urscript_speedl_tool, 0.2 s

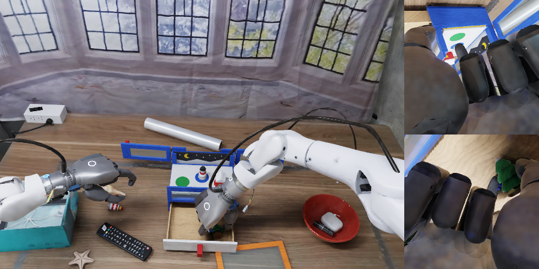R 70 880 528, 18 96 23, 98 -20 5, 23, tips -46 -145 235, -44 -178 235, -17 -140 136, 2 -141 135, 18 -144 125. L -189 768 577, 34 91 23, 44 -37 81, 32, tips -61 144 228, -59 184 227, -28 144 137, -6 148 132, 11 151 128. Camera 918, 2 69 72, 100 -3 0

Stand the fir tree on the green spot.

speedl(in_tool([0.006, -0.028, -0.024, 0.05, -0.12, 0.57]), a=5) # right
rq_move(217) # right
set_thumb([0.000, 0.000, 0.000]) # right
set_index([0.000, 0.000, 0.000]) # right
set_middle([0.000, 0.000, 0.000]) # right
set_ring([0.000, 0.000, 0.000]) # right
set_little([0.000, 0.000, 0.000]) # right
speedl(in_tool([0.000, 0.000, 0.000, 0.00, 0.00, 0.00]), a=5) # left
rq_move(167) # left
set_thumb([0.000, 0.000, 0.000]) # left
set_index([0.000, 0.000, 0.000]) # left
set_middle([0.000, 0.000, 0.000]) # left
set_ring([0.000, 0.000, 0.000]) # left
set_little([0.000, 0.000, 0.000]) # left
